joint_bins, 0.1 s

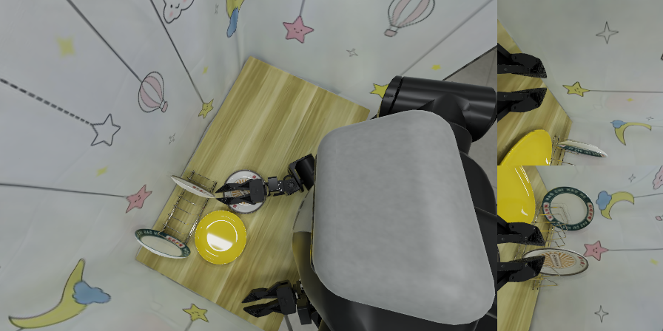R joints 16 -22 48 -100 -3 -18 -19, 324 56 106, 86 51 -9, 51 -86 -6, 17. L joints 59 19 -23 -95 -2 -56 70, 82 344 91, 75 63 -19, 64 -77 1, 17. Camera 216 43 862, 7 -17 -98, -91 -42 0

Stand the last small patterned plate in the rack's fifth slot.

136 118 128 120 145 135 119 51 128 128 128 128 128 128 128 51
